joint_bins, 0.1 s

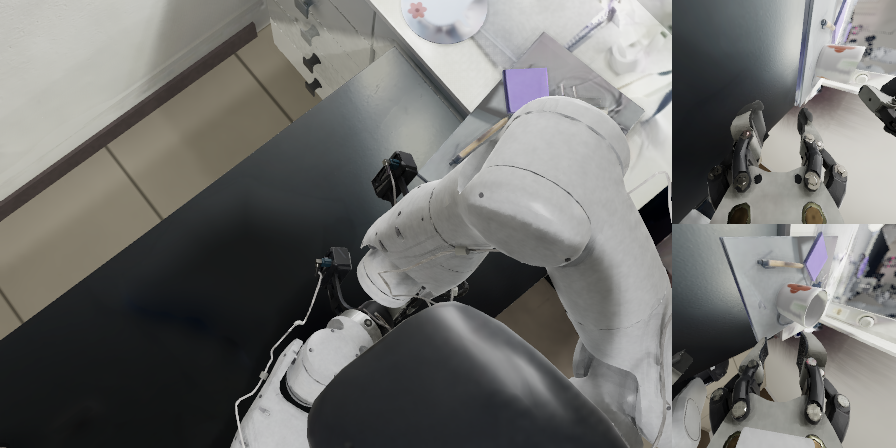R joints 57 -96 -72 -129 92 56 12, 275 -315 145, 9 -70 -71, 8 -71 70, 41. L joints 58 -76 -19 -98 -19 31 -15, 246 -194 42, 10 -84 -53, 8 -52 85, 43. Camera 174 28 1206, 18 -15 -97, -63 -78 0

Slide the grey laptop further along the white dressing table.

118 125 127 132 136 130 116 84 128 137 127 117 127 135 128 94
